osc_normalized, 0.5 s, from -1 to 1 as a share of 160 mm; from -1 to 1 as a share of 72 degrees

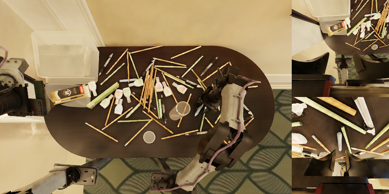R 354 -350 33, -8 7 -99, -52 -85 -2, 34. L 276 275 303, 47 -1 -88, 1 -100 2, 87. Camera 195 -85 822, 24 2 -97, 8 -100 0

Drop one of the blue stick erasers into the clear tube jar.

[0.004, -0.002, 0.001, 0.000, -0.002, -0.004, 0.24, 0.000, 0.000, 0.000, 0.000, 0.000, 0.000, -1.00]
